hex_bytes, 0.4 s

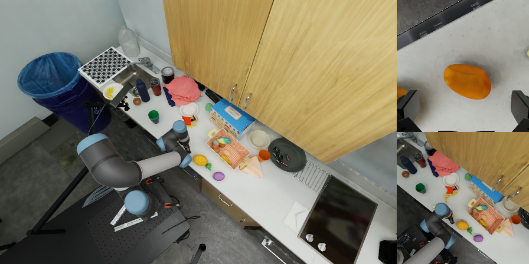R -80 1191 490, 8 100 -3, -39 6 92, 85. Camera 1272, 0 89 46, 100 0 0

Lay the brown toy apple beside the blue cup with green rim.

7FD803808800800800005
